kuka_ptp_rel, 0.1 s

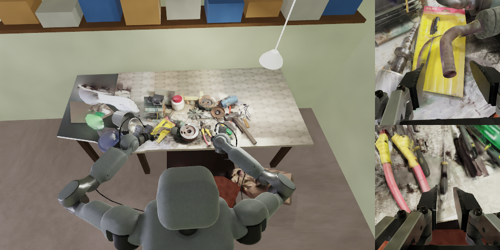R joints -21 46 -22 100 109 -32 71, 590 -228 53, 52 -10 -85, -18 -98 0, 22. L joints 13 -38 31 -92 -68 37 -4, 637 179 84, 61 -36 -71, -50 -86 0, 51. Camera -139 8 1294, 57 -3 -82, -5 -100 0

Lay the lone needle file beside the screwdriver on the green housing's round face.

R: PTP_REL {A1 0.04, A2 -0.03, A3 -0.05, A4 0.00, A5 0.04, A6 0.04, A7 -0.01}
R: GRIP(20.6)
L: PTP_REL {A1 -0.03, A2 -0.08, A3 0.08, A4 0.10, A5 0.01, A6 -0.06, A7 -0.01}
L: GRIP(49.9)
